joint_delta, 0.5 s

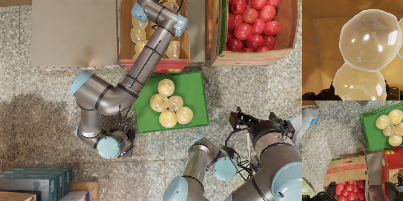R joints 59 -114 48 -49 -77 -28, 261 -226 514, 46 -1 -89, 0 100 -1, 87. L joints 67 -57 58 -93 -81 -121, 742 171 52, 8 12 -99, -98 -14 -10, 74. Camera 212 4 1205, 5 10 -99, 16 -98 -9

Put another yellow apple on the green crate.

R500500500500500500501 L497497466537500497460
